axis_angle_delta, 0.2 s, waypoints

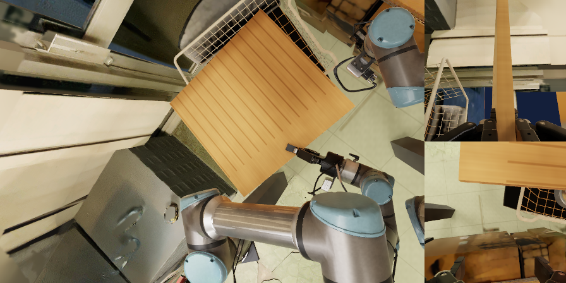R 413 -223 431, 0 1 -100, 90 44 0, 87. L 230 87 357, 65 76 1, 0 -1 100, 18. Camera 288 -75 1442, 4 37 -93, -31 -88 -36

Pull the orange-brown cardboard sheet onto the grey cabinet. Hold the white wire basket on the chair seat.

right position: 0.0 -2.6 0.2; rotation: -0.18 -0.22 0.96 0.3; gripper: 8.8
left position: 7.7 6.8 0.3; rotation: 0.00 0.00 1.00 23.2; gripper: 0.0
